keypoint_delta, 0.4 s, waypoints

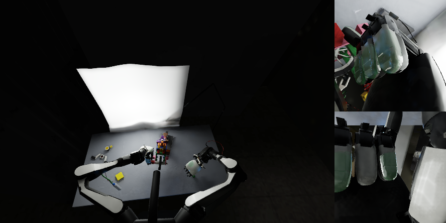R 215 1135 303, 26 87 -42, 88 -4 47, 32, tips 44 99 66, 48 45 74, 19 76 -1, 32 72 -13, 47 73 -29. L -117 1071 357, 45 80 -41, 11 40 91, 18, tips 15 -93 65, 20 -51 71, 9 -76 -4, 27 -74 -14, 44 -77 -30. Camera 1200, 1 78 63, 100 -1 0

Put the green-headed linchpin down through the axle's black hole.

R516547478493499495503501501i500500500 L500500500498492483502507516t500500500
